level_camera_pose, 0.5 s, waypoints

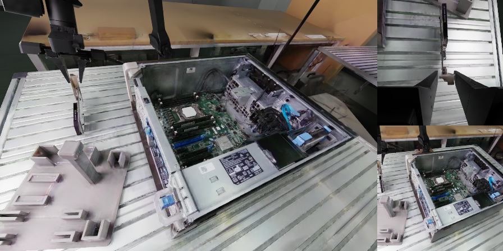R -308 302 404, 3 89 -45, -91 -16 -38, 25. Camera 398, 11 75 65, 99 -14 0
R423575351503589455409484462025

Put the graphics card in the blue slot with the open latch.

R424583345496596472410484459026
